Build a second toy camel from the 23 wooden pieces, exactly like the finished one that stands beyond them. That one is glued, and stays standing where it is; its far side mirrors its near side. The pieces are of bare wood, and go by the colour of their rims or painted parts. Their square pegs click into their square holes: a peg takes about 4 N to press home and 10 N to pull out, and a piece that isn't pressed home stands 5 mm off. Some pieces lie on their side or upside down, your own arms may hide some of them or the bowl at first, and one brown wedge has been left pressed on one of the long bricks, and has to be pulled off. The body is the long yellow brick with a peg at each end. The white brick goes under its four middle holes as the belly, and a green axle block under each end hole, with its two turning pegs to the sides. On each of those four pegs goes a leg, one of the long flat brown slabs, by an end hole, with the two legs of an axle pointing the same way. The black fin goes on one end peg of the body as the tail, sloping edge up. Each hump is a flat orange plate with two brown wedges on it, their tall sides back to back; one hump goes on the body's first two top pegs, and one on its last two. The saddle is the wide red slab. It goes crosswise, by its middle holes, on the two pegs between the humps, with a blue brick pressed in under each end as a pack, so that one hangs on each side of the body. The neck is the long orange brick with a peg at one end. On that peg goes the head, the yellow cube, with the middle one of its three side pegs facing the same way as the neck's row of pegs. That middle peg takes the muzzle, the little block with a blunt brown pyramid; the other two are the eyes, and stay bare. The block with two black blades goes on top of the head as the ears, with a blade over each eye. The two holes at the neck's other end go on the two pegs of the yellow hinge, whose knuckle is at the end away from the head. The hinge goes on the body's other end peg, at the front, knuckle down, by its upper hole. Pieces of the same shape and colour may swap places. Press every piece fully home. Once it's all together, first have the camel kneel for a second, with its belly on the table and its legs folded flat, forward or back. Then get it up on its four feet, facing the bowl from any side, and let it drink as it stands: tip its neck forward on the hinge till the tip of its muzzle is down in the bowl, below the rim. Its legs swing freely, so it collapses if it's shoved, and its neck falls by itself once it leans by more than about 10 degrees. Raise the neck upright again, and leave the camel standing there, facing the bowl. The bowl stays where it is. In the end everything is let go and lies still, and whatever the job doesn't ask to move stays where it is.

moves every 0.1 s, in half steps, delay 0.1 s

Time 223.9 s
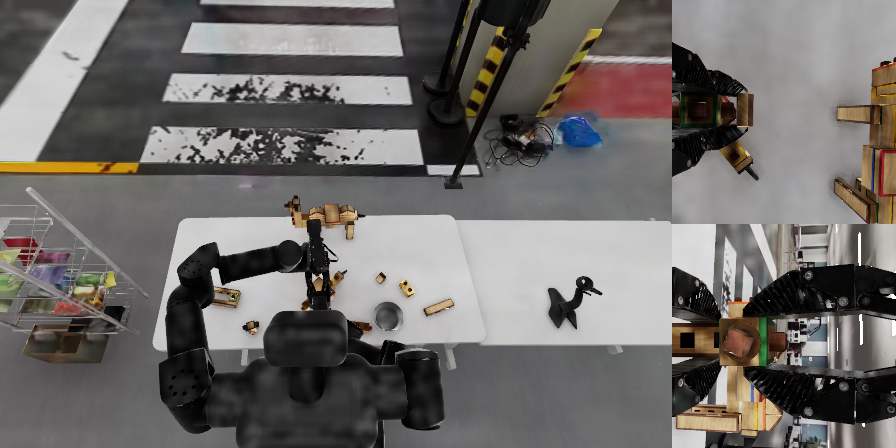C558 R487819400490501599599499510031e546772296 L487804389497596527599500511031e414723338

R498494504
R500496504
hold
hold
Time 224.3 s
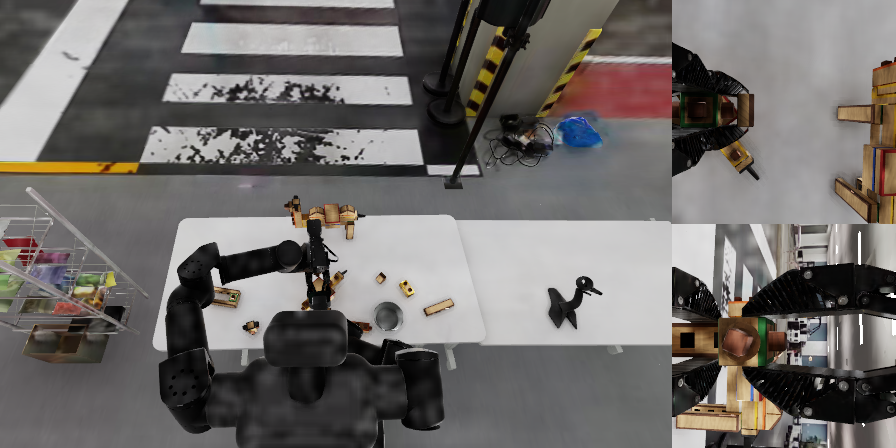C558 R487818400489501599599499511031e547772296 L487804389497596526599500511031e414723338

hold
hold
hold
hold
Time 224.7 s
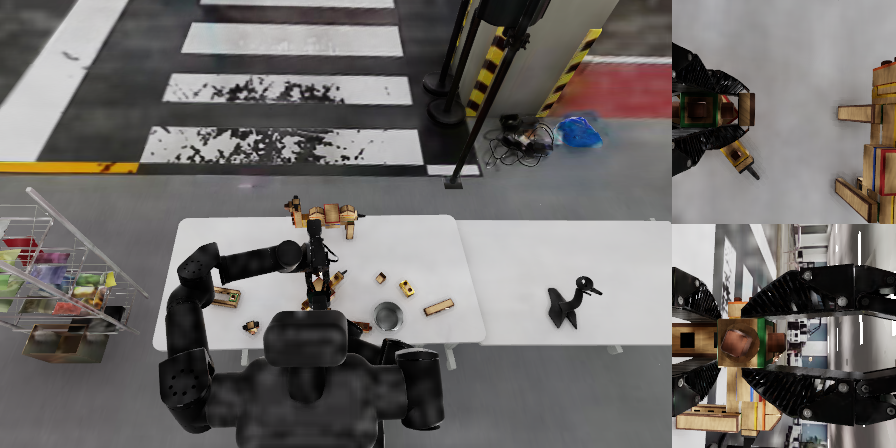C558 R487818400489501599599499511031e546771297 L487804389497596526599500511031e413723338

R486500499 L501490490
R470500498 L501478480
R447498493 L504464472
R441500494 L506458466e486466505
R449502479505486490490 L484462467500514500490e464450500
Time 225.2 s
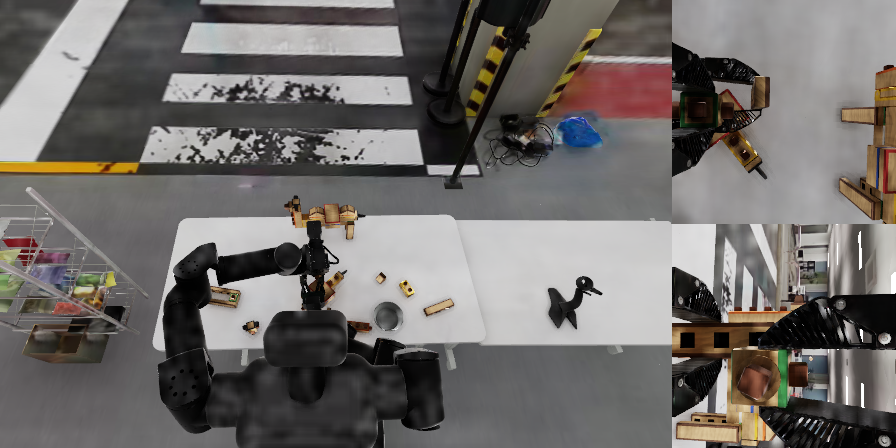C558 R480818399490501599599499510031e542771297 L487799384497597526599500511031e410721337

R460506465508472475490 L456466475502530502490
R498516444512460463490 L433482484500546500490
R517512429515450457490 L431494488500560498490
R528514438514456461490 L428504499502564500490
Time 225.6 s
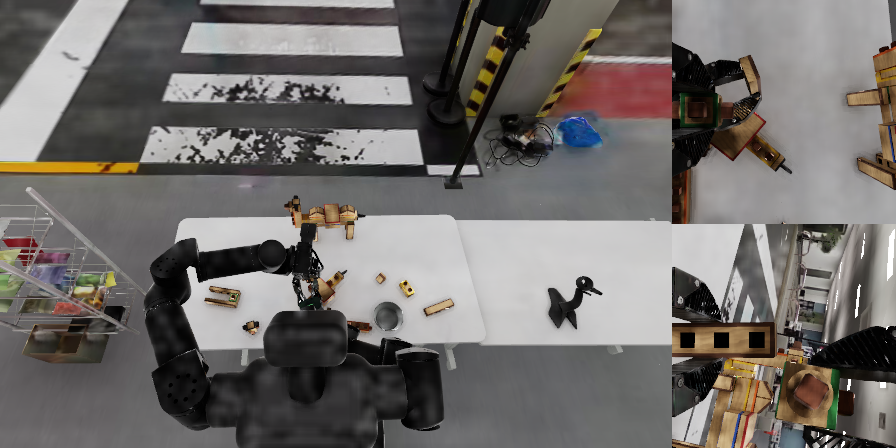C558 R474820390468498595592478531031e550771298 L479794378505597525599499484031e400713335

R521506457512464471490 L438506500500564502490
R505496478507480486490 L444510502500562502490
R504498496502496496490 L450510503500562500490
R492494497 L456512503500562500490
